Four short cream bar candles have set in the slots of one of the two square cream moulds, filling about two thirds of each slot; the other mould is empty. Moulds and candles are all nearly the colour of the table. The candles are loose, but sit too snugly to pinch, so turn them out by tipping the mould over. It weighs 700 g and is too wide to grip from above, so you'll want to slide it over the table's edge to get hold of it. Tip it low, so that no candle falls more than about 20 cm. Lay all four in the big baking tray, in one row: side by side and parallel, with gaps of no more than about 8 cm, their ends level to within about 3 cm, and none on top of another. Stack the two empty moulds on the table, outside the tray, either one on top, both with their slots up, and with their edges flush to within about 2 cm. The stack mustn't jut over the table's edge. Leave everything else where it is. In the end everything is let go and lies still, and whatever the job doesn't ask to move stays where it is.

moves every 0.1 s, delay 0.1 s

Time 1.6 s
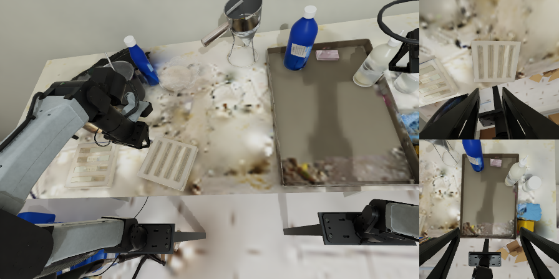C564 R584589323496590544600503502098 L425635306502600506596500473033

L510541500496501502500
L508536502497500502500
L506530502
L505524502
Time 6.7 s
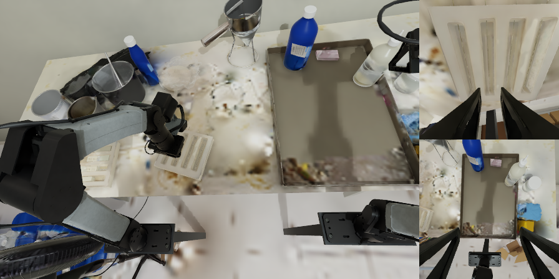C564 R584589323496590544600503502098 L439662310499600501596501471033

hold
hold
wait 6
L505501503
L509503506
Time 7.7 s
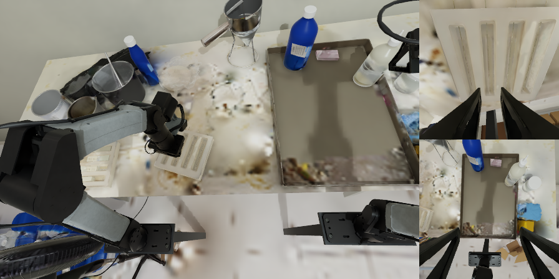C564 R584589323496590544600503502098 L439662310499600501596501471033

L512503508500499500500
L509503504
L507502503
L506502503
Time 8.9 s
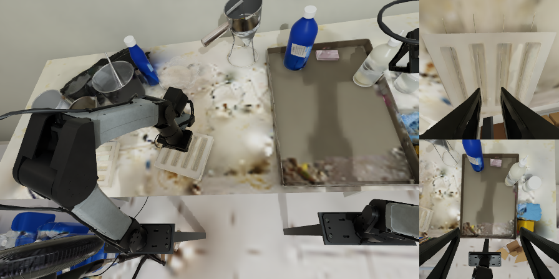C564 R584589323496590544600503502098 L445664315499600501596501472033

L501506499
L501511499
L501515499
L500515498
L499515496
L498511494
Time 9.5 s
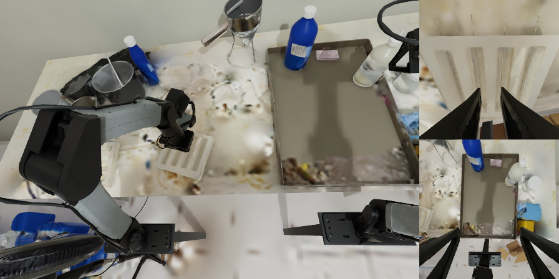C564 R584589323496590544600503502098 L445667316499600502596501472033

L498511493
L498512493
L498514493
L498514492
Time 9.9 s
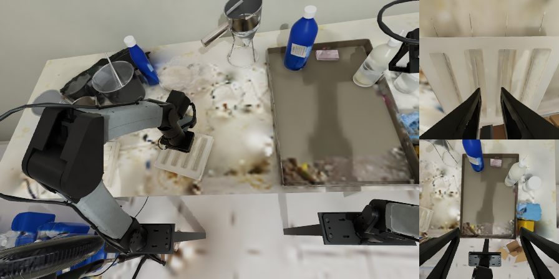C564 R584589323496590544600503502098 L445669316499600502596501472033

L498510493
L498507493
L498505493
L497505492
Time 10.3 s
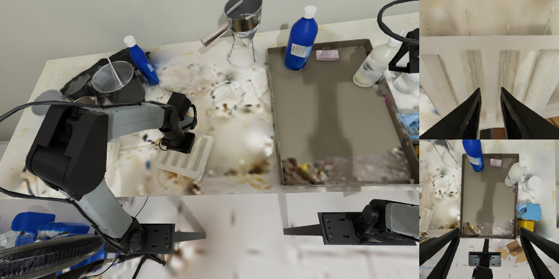C564 R584589323496590544600503502098 L446671316499600502596501472033

L497505492
L497505491
L498503493
L499502496
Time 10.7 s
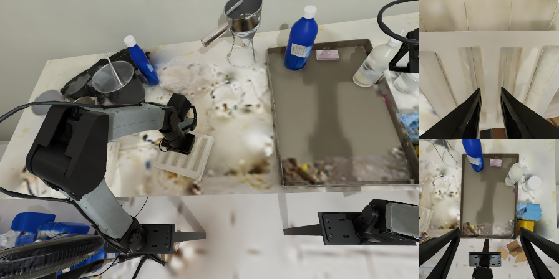C564 R584589323496590544600503502098 L445672314499600501596501472033

hold
hold
hold
L500500500500499500467
L500500499500499500467
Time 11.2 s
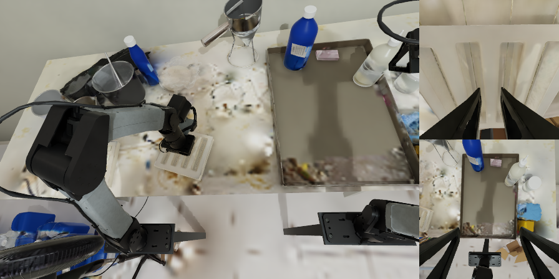C564 R584589323496590544600503502098 L445672314499600501596501472016

L500500500500499500485
L500500500500500500484
L500500500500500500484
L500492500
L500483501
L500474507501499500490
L500465512501498500490
L501464527501495499490
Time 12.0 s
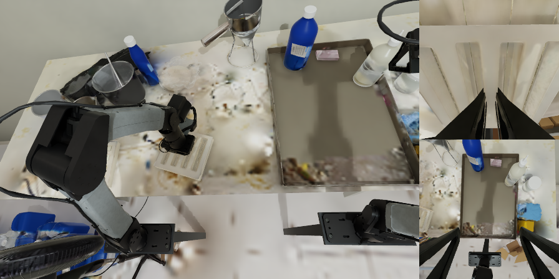C564 R584589323496590544600503502098 L445670313498600498596502473017

L503465545504493499490
L503473556505491498490
L500482556504490499490
L497485550502490499490
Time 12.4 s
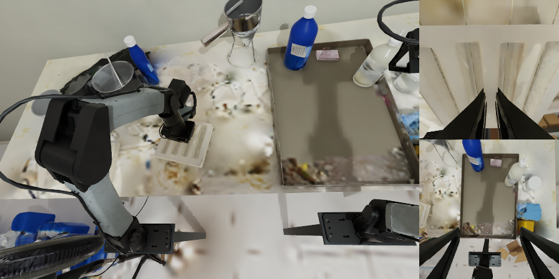C564 R584589323496590544600503502098 L447666327499600501598501480017

L497485546501490500490
L497482547501490500490
L498480548502491499490
L498481547503491499490
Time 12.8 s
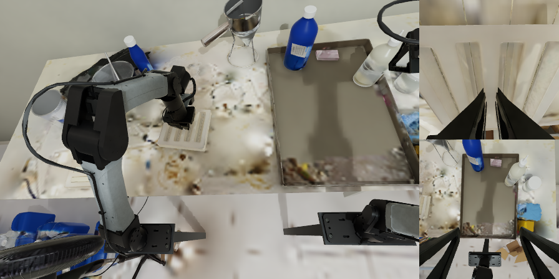C564 R584589323496590544600503502098 L447667341498600498599502490017

L497482542503491499490
L497482529502494499490
L497486522501495500490
L497489518501496500490
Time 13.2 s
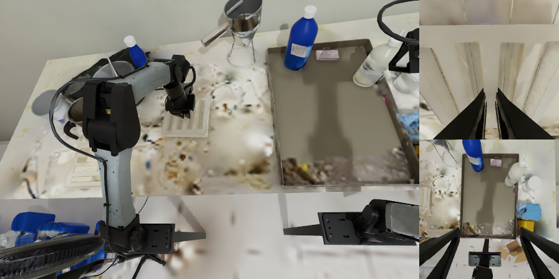C564 R584589323496590544600503502098 L447669351498600498600502497017

L497487515502497499490
L497489515504498499490
L497488514504499499490
L497491516504499499490
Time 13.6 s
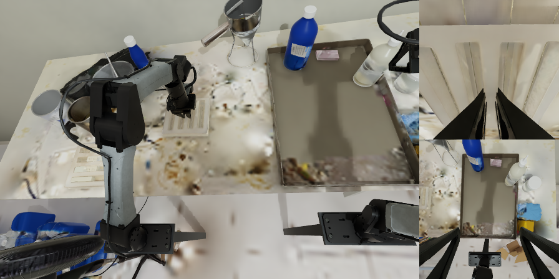C564 R584589323496590544600503502098 L447671352498600496600502498017

L497492516504499499490
L497495516505499499490
L497498515505499499490
L497501515505499499490
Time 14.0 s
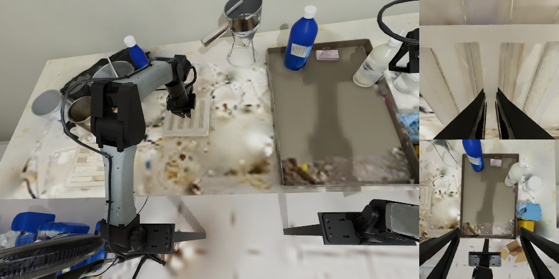C564 R584589323496590544600503502098 L447671352498600496600502499017

L497504515505499499490
L497505516505499499490
L497505516505499499490
L497505516505499499490
L497505516505499499490
L497505516505499499490
L497505516505499499490
L497505515505499499490
L497505515505499499490
L497505515505499499490
L497505515505499499490
L497505515505499499490
L497505515505499499490
L497505515505499499490
L497505515505499499490
R494504497502497499500 L499505508505500499490
R488507493503494497500 L501506501505500499490
R477513487506489494500 L500506501505500499516
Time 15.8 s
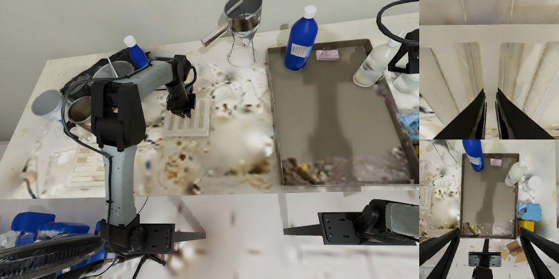C564 R582591322495590543600503504098 L447671352498600496600502499017

R471513484510485492500 L500503502504500500516
R478508489510488492500 L500502502503500500514
R480507492511489491500 L499490499
R478510495512488490500 L499482497
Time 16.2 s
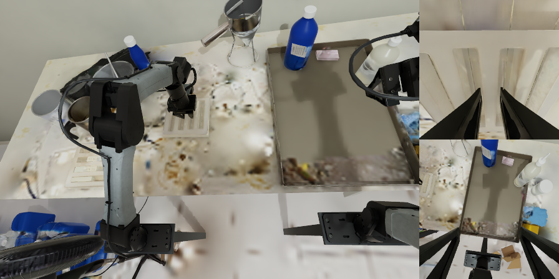C564 R573596315493587548598497519098 L447673353499600500600501499031

R479512494510489491500 L499479497
R480510492511491491500 L497465495
R481507495513492491500 L496450494500499501500
R480510494512492491500 L496439494
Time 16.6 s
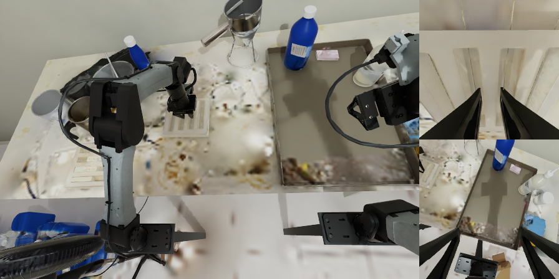C564 R564602310491584554593487535098 L447672352498600499600502499031

R479511492512492490500 L486435488502493500500
R478511493513493490500 L476438480501488500500
R481510494512495491500 L473450474499486500500
R482510494514496491500 L468465470497484501500
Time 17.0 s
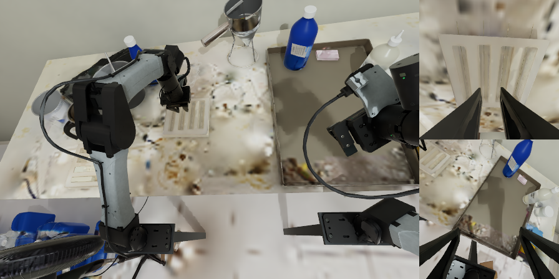C564 R554609304489580559583475550098 L443657351499600503600500509031

R481510494515497490500 L467477466497482501500
R484508495514498492500 L473483468497485501500
R484509495515499492500 L471481472499483500500
R483509495516499492500 L471477476502482500500
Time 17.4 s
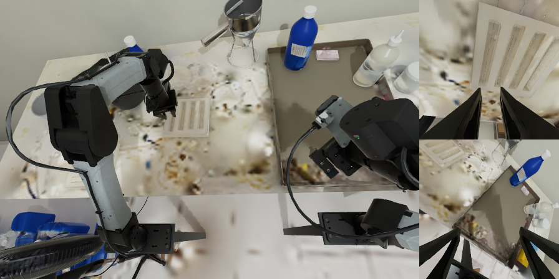C564 R547614299489575565573462556098 L434655343498600498597502526031

R484509495514499492500 L474478477501484500500
R483509494515499492500 L473478476501483500500
R482511494517499492500 L472480475501482500500
R483510494516498493500 L476482475501484500500
